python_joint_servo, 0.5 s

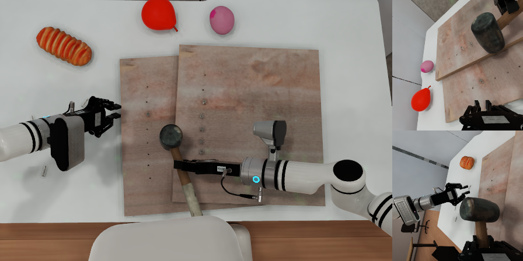R joints 14 92 37 74 -40 36 -47, 245 -8 103, 15 88 -44, 18 -46 -87, 24. L joints -12 -90 121 74 83 35 -58, 373 144 70, 41 -61 -68, -80 11 -59, 17. Camera 144 -11 881, 22 -3 -98, -2 -100 3
right.servo_j([0.249, 1.614, 0.649, 1.294, -0.700, 0.635, -0.817])
right.gripper.move(0.024)
left.servo_j([-0.207, -1.578, 2.117, 1.298, 1.443, 0.608, -1.021])
left.gripper.move(0.017)

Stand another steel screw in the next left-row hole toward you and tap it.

right.servo_j([0.452, 1.765, 0.673, 1.074, -0.684, 0.633, -0.764])
right.gripper.move(0.000)
left.servo_j([-0.405, -1.401, 2.277, 1.338, 1.799, 0.596, -0.543])
left.gripper.move(0.010)
